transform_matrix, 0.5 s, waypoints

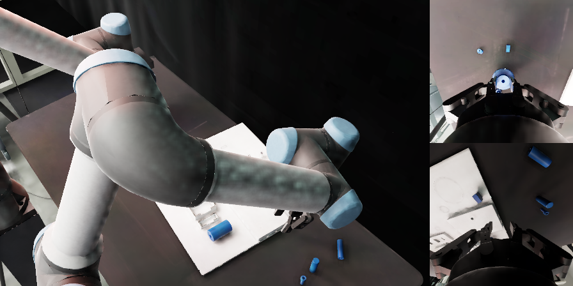R 516 -304 75, -35 11 -93, -46 -88 7, 44. L 480 324 65, 0 0 -100, -10 -100 1, 31. Camera 15 -612 967, 45 51 -74, 75 -66 0
right matrix: 0.816 -0.464 -0.346 0.516 -0.456 -0.883 0.109 -0.304 -0.356 0.069 -0.932 0.075; gripper: 0.044
left matrix: 0.995 -0.096 -0.004 0.480 -0.096 -0.995 -0.005 0.324 -0.004 0.005 -1.000 0.065; gripper: 0.031

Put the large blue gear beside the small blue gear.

right matrix: 0.754 -0.160 -0.638 0.421 -0.126 -0.987 0.098 -0.209 -0.645 0.006 -0.764 0.078
left matrix: 0.995 -0.096 -0.005 0.480 -0.096 -0.995 -0.003 0.324 -0.004 0.004 -1.000 0.065; gripper: 0.000
